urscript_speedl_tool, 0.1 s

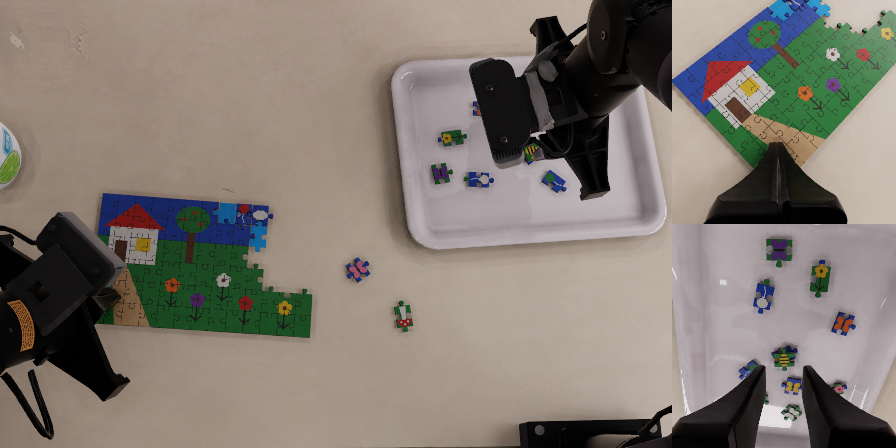R 268 783 317, -1 100 2, -22 -2 98, 28. L -130 821 158, 42 85 33, 66 -3 -75, 0. Camera 836, 9 96 28, 100 -9 0

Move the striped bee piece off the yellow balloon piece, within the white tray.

speedl(in_tool([-0.003, 0.004, 0.028, -0.03, 0.01, -0.09]), a=5) # right
rq_move(184) # right
speedl(in_tool([0.000, 0.000, 0.000, 0.00, 0.00, 0.04]), a=5) # left
rq_move(255) # left
